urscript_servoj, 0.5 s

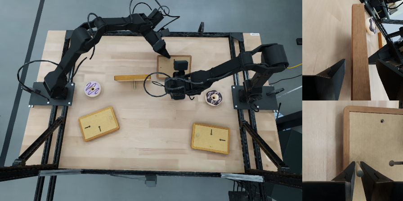R joints 5 104 52 -19 41 -10, 95 -109 43, 64 28 -71, 74 1 67, 7. L joints 36 143 113 -31 60 -4, 190 -74 76, -58 -69 -44, -60 -1 80, 42. Camera -299 -6 884, 30 1 -95, 2 -100 -1
servoj([0.0869, 1.8148, 0.9012, -0.3259, 0.7243, -0.1832]) # right
rq_move(234) # right
servoj([0.6296, 2.5010, 1.9684, -0.5387, 1.0538, -0.0775]) # left
rq_move(120) # left

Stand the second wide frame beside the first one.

rq_move(255) # right
servoj([0.6249, 2.5059, 1.9663, -0.5250, 1.0512, -0.0878]) # left
rq_move(255) # left
